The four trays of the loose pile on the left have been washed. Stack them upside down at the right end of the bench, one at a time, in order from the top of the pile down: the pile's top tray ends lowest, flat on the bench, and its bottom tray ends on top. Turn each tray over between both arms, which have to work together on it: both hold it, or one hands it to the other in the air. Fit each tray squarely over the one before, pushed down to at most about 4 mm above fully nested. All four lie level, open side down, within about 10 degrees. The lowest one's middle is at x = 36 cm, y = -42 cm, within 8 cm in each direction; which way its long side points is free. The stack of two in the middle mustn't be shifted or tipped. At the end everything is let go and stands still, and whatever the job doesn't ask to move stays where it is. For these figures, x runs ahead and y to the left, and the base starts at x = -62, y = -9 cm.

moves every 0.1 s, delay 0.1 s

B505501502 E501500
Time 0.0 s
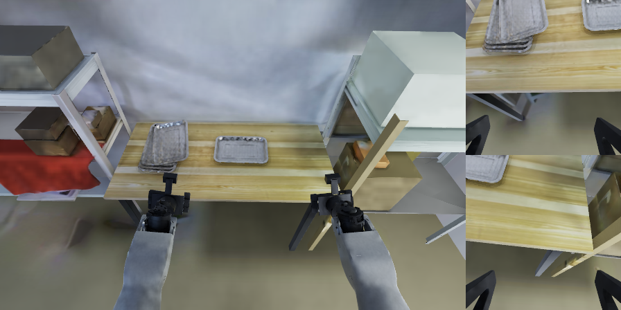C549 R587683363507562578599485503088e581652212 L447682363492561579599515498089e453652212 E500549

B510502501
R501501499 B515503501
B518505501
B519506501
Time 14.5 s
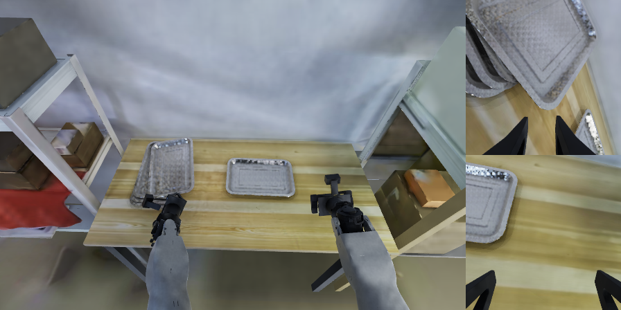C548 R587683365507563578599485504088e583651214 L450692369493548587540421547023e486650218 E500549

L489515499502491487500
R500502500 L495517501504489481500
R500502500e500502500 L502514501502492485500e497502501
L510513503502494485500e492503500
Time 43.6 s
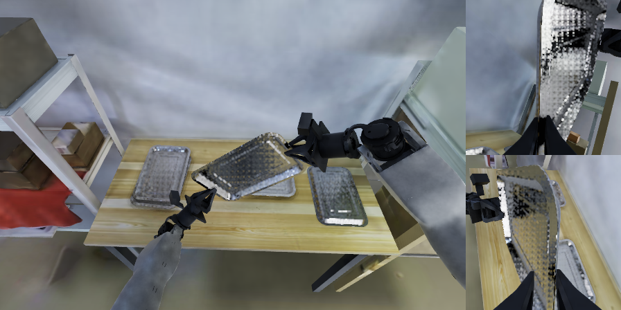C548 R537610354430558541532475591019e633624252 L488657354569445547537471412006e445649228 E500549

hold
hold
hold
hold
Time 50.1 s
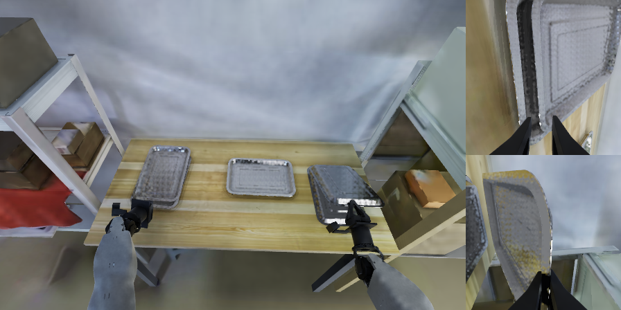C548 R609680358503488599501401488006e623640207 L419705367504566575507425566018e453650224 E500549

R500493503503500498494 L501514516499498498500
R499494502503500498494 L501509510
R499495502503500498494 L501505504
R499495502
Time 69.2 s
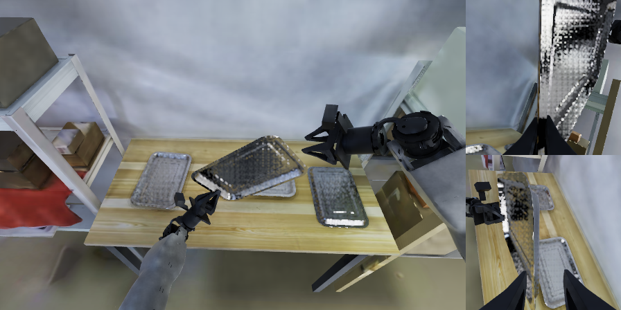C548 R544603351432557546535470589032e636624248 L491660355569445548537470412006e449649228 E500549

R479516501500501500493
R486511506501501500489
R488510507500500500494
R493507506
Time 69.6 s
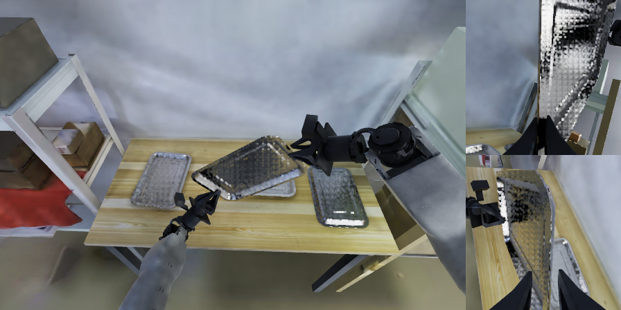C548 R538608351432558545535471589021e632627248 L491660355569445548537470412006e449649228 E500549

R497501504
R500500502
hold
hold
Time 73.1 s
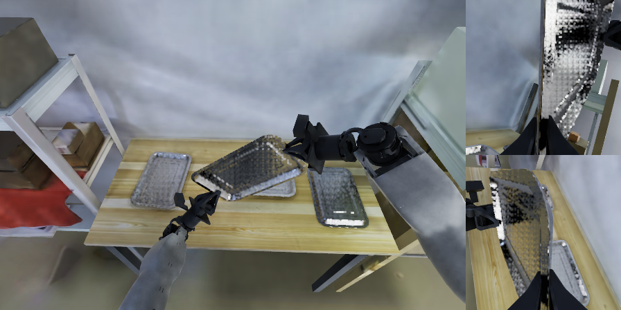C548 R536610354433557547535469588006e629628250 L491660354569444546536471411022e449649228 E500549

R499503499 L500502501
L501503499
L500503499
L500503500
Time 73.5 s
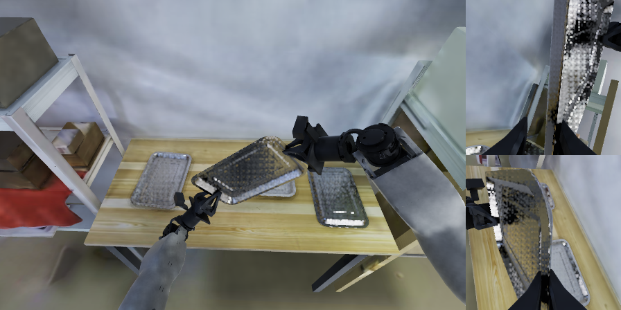C548 R535611353433558546535470589006e629628250 L491660355569444547536470412024e449649228 E500549

L490511493
L480518486
R512508501505503500494 L469521487494499501500
R523515502511506500494 L463523489487497503500
R535529500516509498494 L457521492479496504496
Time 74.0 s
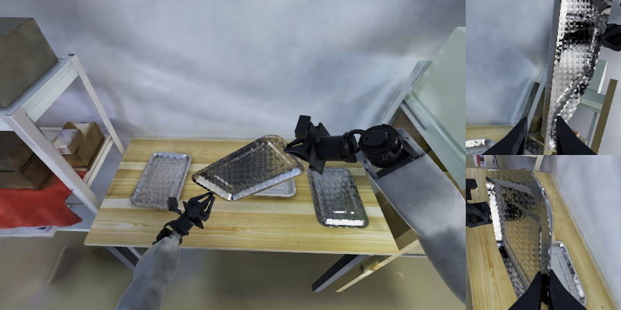C548 R539610355433552553539463584006e630629244 L482665351568449552538464415024e444649224 E500549

R535537496514508497494 L454517493475495503500
R527529496511506497494e509506457 L471511493485498502500
R530527499513507496494e508504458 L473513493485497501500
R524521499512506497494 L484510499489497500500
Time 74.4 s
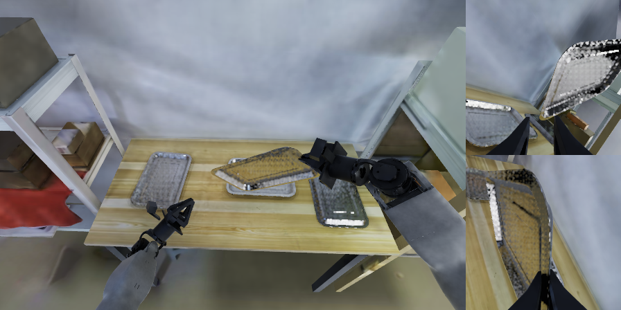C548 R551620355441543568545448572006e633632228 L467670351566468568544444430020e434647213 E500549

R528527499513507496494 L478511496484496499500
R521524497510505497494 L482511497488497499500
R531531499513508494494 L474513497485495498500e496500483
R522523500509506495494 L483512498489496499500e501502489
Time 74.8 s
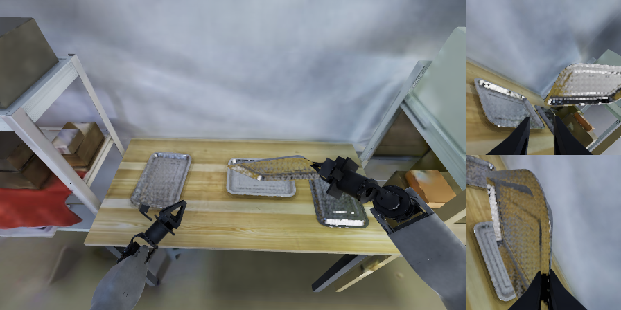C548 R561628356449532580548434558006e634632216 L458674351561481577547431445020e432647207 E500549

R531530500512508494494 L479513498485494497500
R537537500517510491494 L475521500479492495500
R547545501521513488494 L466525500476489494500
R544557498516513486494 L466525501477487493500
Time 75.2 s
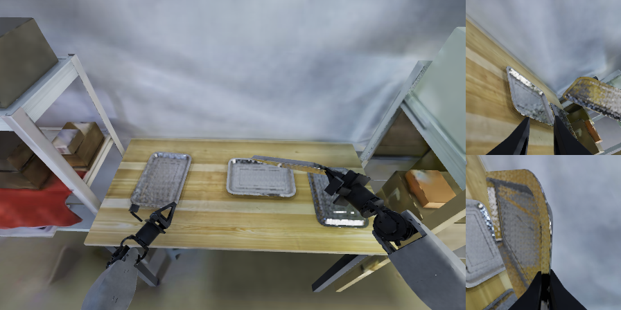C548 R577639357465517592545417532006e634633206 L447681352550500587548417472020e432647203 E500549

R540553498516513486494 L470525502477487491500
R538546499516513485494 L475527503478486490500
R539544501516513483494 L477527504479486490500
R535542501513512484494 L478527506481485489500
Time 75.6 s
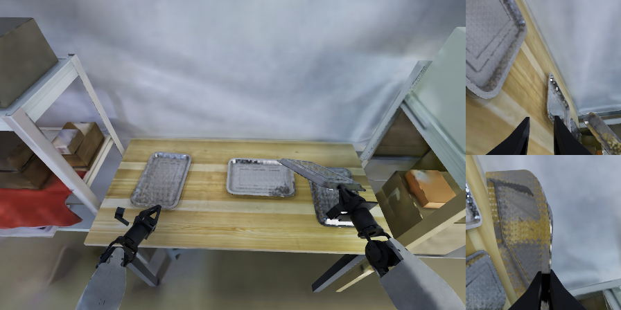C548 R591656357482503598531405508006e630635200 L434690353534522591540409507020e436648202 E500549

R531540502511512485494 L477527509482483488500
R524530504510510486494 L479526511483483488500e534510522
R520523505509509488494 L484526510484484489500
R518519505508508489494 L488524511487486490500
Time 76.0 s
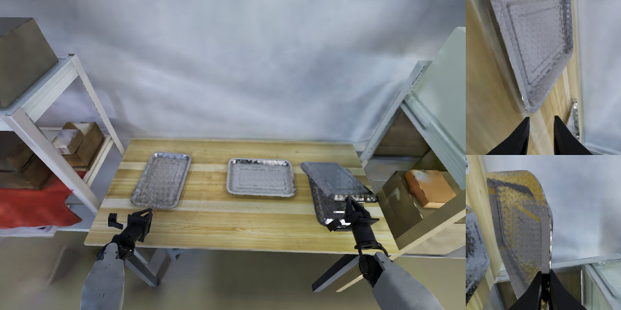C548 R604672356496491600511401492006e624638202 L423701355517543589521410539020e446650207 E500549

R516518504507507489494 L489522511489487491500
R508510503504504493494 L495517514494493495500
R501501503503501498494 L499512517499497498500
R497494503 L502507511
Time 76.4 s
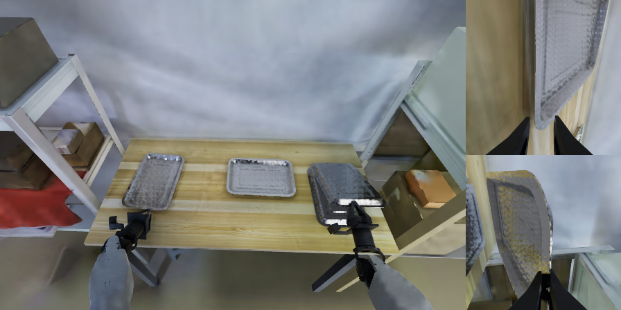C548 R610679357503486599500401486006e620641205 L420709360510552585505415552020e453651216 E500549

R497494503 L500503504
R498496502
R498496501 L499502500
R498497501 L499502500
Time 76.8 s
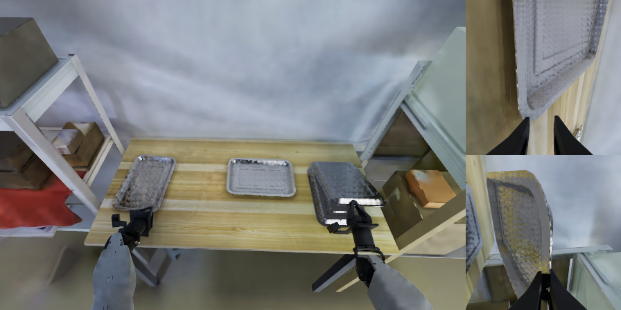C548 R609678357502485599500401485006e620641205 L420709362510552585505415552020e453651219 E500549

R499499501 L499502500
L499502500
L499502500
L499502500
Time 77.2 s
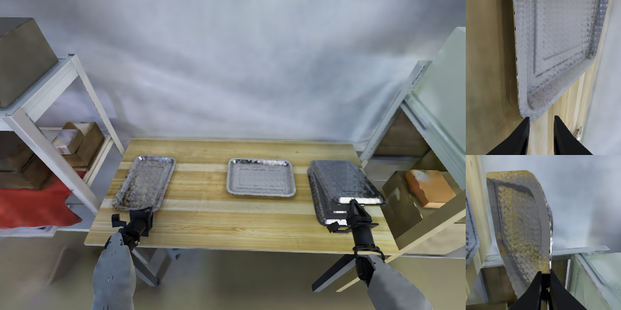C548 R609677357502484599500401484006e620641205 L420709362510552585505415552020e453651218 E500549

L500502500
L500502500
R499502500
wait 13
L492493497
L484484493
L474484489
L468490487499500501500
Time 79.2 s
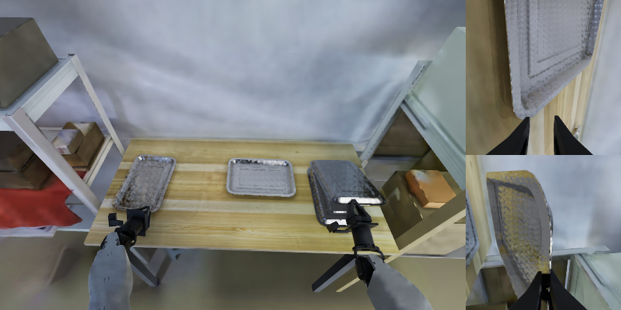C548 R609677357502484599500401484006e620641206 L417705361510552585506414551020e452651217 E500549

L473498488
L481505490
L486508494
L488511494
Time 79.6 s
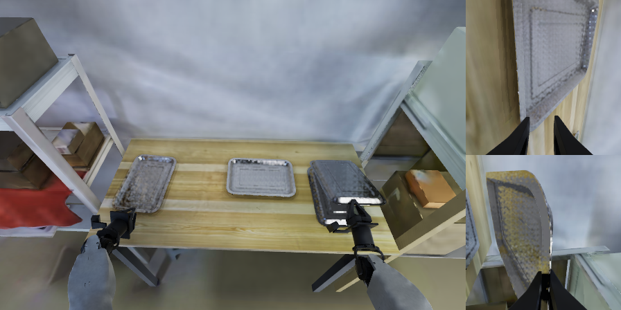C548 R609677357502484599500401484006e620641206 L405703357508553585507415552020e447650215 E500549

L491511494
L494508496
L495507499
L496507502
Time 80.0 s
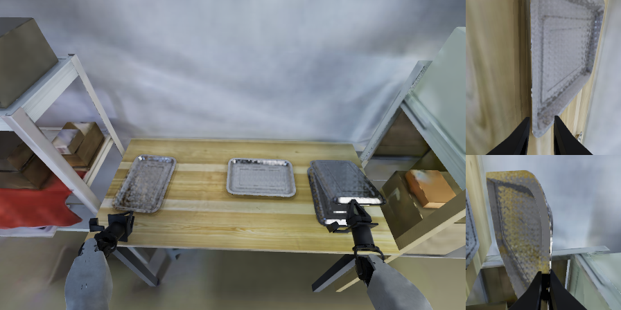C548 R609677357502484599500401484006e620641206 L403707355509553584507415553020e445650216 E500549

L498508504
L499506507
L499504507
L500504504
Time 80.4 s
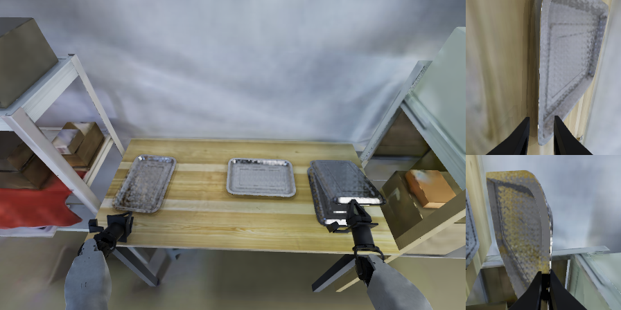C548 R609677357502484599500401484006e620641206 L402709357509553584506415553020e444650217 E500549

L501502502
L501502500
L501502500
hold
L501502500
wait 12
R501510499 L500505506
R502519499 L500508511500501499500
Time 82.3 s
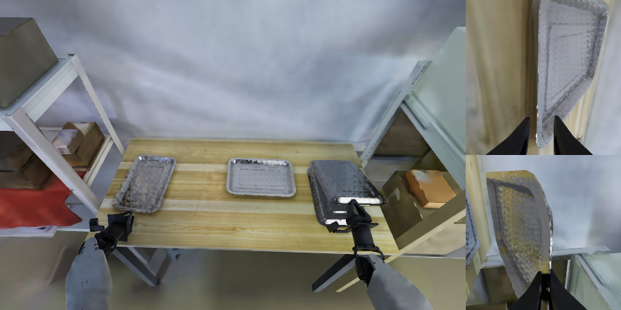C548 R609677357502483598500401483006e619641206 L402710357509553584506415553020e444649219 E500549

R503526499 L500510516
R503528499500501500494 L499508518
R502523500 L499507516
R501520501 L500506513
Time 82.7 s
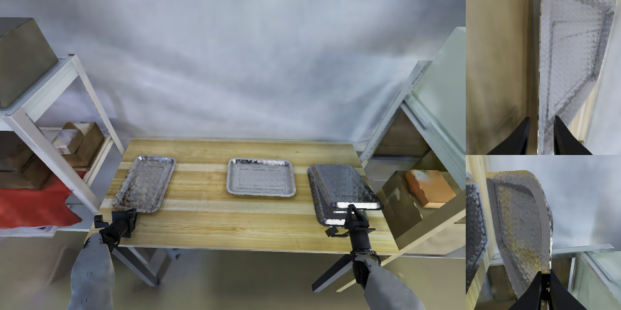C548 R610687357503483598499402483006e616643209 L403713363511553584506415553020e443649225 E500549

R501516501 L499505511
R502515501e488507505 L498505510
R501511498499500500528e490506498 L498504509
R500507495497501501528 L498504508
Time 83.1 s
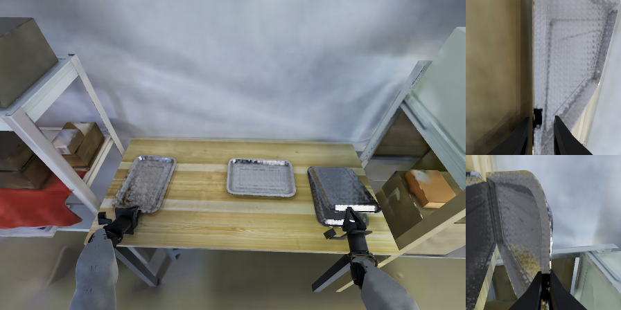C548 R611691357503482598499402482011e614644210 L404715367511553584506415553020e442648229 E500549

R498509494489500501522 L499503505501500501480
R501514493481500501500 L498502502500500501480
R503515492479500501500 L497501501500499500492
R506513493480500500500 L497500501500499500495
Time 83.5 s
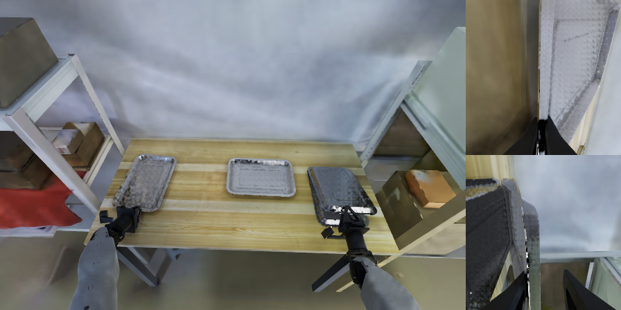C548 R608693357502502600501400502032e616643207 L404716368512553584506415552006e442648231 E500549

R504517494483500500500 L498500501500499500495
R503521494486500500500 L498500501500499500495
R503527494487500500500 L498492501503499500494
R502529494487500501500 L499484501505499500494
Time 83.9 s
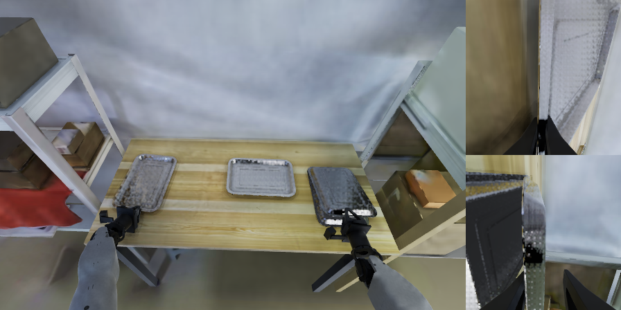C548 R609697356502519598500402519032e620641205 L404715368511553584506415553006e442648230 E500549

R503527495488500501500 L501476501507500500495
R504526496488500500500 L502473501509501499494
R504525495489500500500 L510473500510504502494
R504522493491501500500 L517474499511507505495
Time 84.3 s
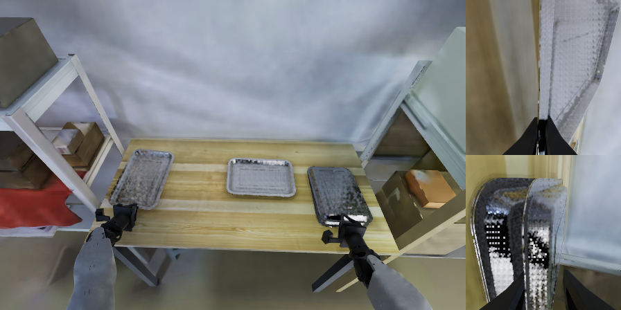C548 R608707355501535594501406535032e621640206 L403707367511546588509411546006e442648226 E500549

R504517488494501500500 L522473498512510508495
R503514484496501500500 L525474497512511509494
R503508480 L526468496514512511494
R503503477 L529464495517513512494
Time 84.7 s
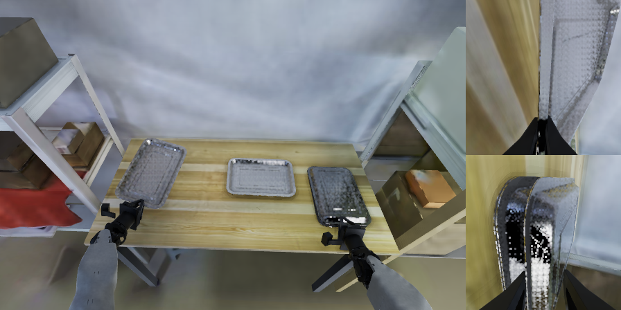C548 R608709352502538592501408538032e622639204 L415698366520535592527408529006e440649218 E500549

R502493477 L533461495520513512494e493501480
R502488478497500501500 L536463494520513512494e493500483
R493471482496496507500 L541465493521513511494
R486457486495494511500 L544466493521514509494
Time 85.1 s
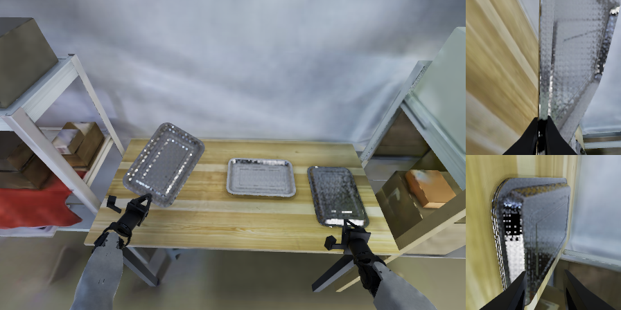C548 R607700346500539592504408539032e627636198 L430684365533515593546411498006e437648212 E500549

R480444491495492513500 L540466493522513509494
R477443492494492514500 L538466494523511508494
R474443492493492515500 L542467493524511506495
R473445492492492515500 L545470492524512505494
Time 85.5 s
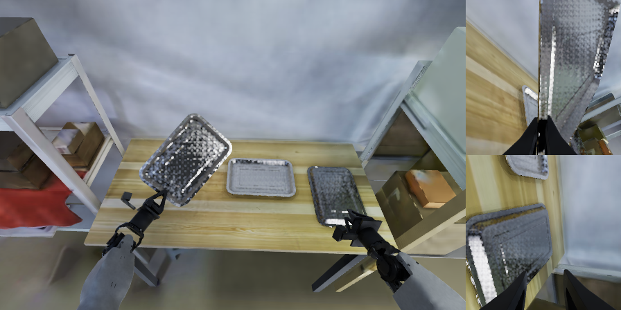C548 R599674345483542589519413545032e636629194 L446672362548492587554424464006e435648211 E500549

R471446493491491515500e521486505 L549473493525512504494
R470445495490491514500e518489510 L548474494525510502494e518506517
R469444498489491513500 L550478495525509500495e525508521
R468442501490492513500 L554480494525510498494
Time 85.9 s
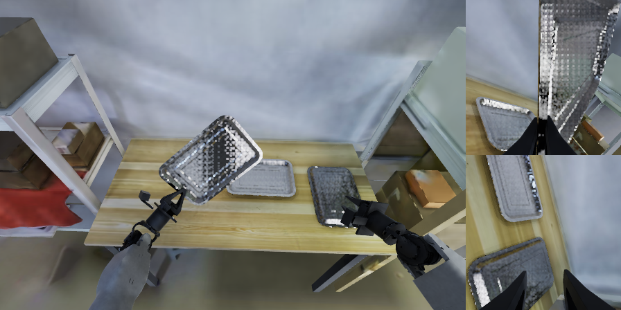C548 R587650343463548580530425559032e642625198 L466663358562468572550445433006e439648215 E500549

R465441502489492513500 L551485495522509497494
R464442503488493513500 L543488496519507497494
R466448505488493511500 L535492498516505496494
R477464504492495507500 L519495500509503498494
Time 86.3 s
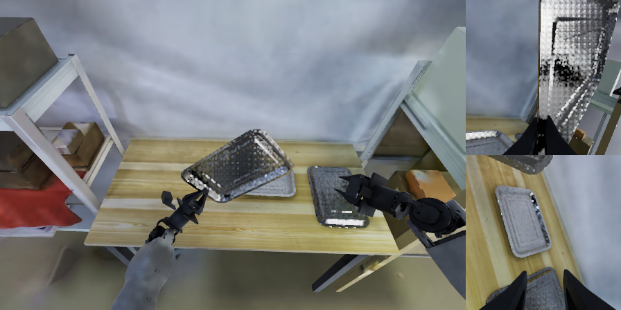C548 R573627344448551568536441572032e643625209 L485659355569450552539465415006e447650223 E500549

R478470503492495506500 L518496500508502497494
R481480500492496505500 L512496499506502498495
R478476502492496506500 L505498501
R481476502492496505500 L500497502
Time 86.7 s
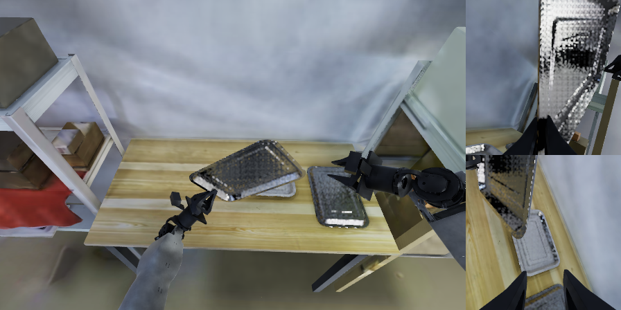C548 R566617345442553561536450578032e642626221 L489659355569446547537470412006e451650227 E500549

R468465503488494507500 L500498501
R462460506486494508500
R455453508484493509500e484494569 L500498500
R460470510488494507500e483497556 L500498500
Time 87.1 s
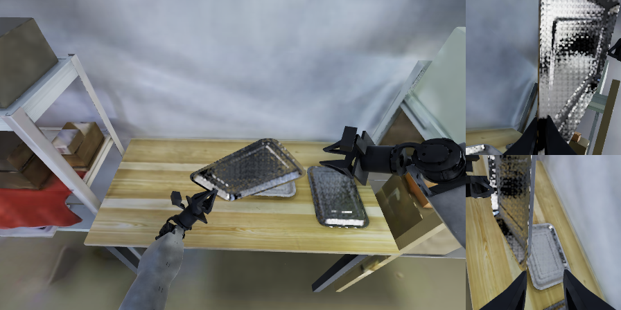C548 R555605347435556551535463586032e639625236 L489659355569445547537470412006e451650228 E500549

R465486512491496504500e483500543
R477496508495497503500e488502526
R490501503498498502500
R500506498
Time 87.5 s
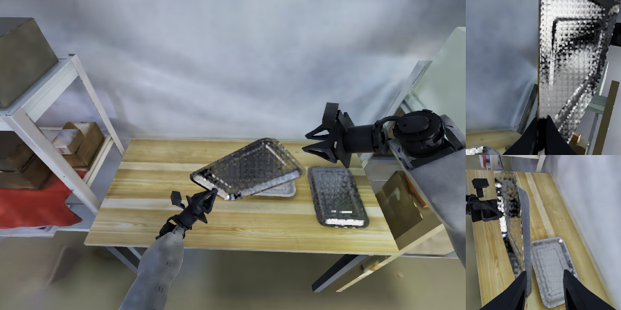C548 R546599350431556545534470589032e635625248 L489658355569445547537470412006e451650228 E500549

R501508497
R500508497
R500508497
R500507497
R500505498
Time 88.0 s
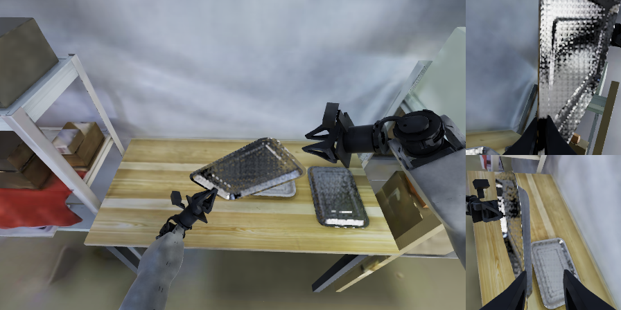C548 R546600350430556545534471590032e635625248 L489658355569445547536470412006e451650228 E500549

R500504499
R500503500
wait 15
R487508493501502498500
R473515487503504497500
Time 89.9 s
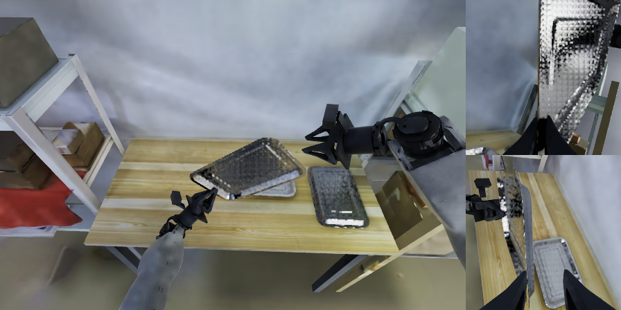C548 R546601350431557545535471589032e634626247 L489658355569445547536470412006e451650228 E500549

R469518491502502498494
R474516501500500500494
R485512511501501500489
R489507513501501500493
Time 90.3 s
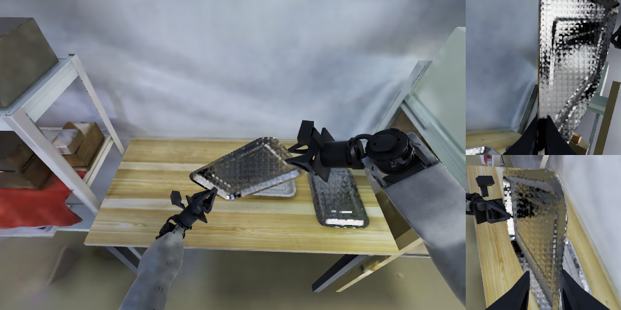C548 R536608348434558547535469588024e630629246 L488658356568445548538470413006e451650228 E500549

R492506507 L501500498
R494506502 L503500497
R496505499 L505499497
R496505499 L504500497
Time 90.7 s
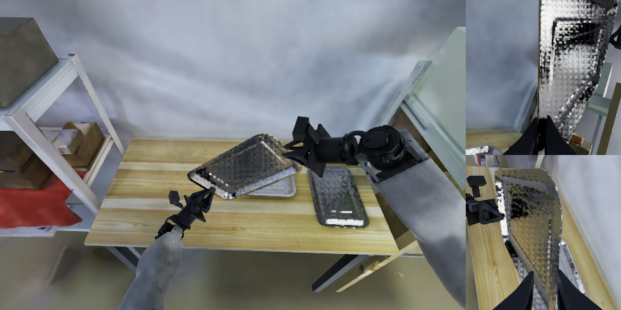C548 R535608350434557549536468587020e628629248 L487659356568445549538469413006e451650228 E500549

R496505499 L504500497
R496505499 L504500497
R496505499 L504500497
R496505499 L504500497
R501501497 L504500497
R505498495 L504500497
R507496497500500500515 L503500498
R508497500500500500515 L502502499
R502501504500501500508 L498505503
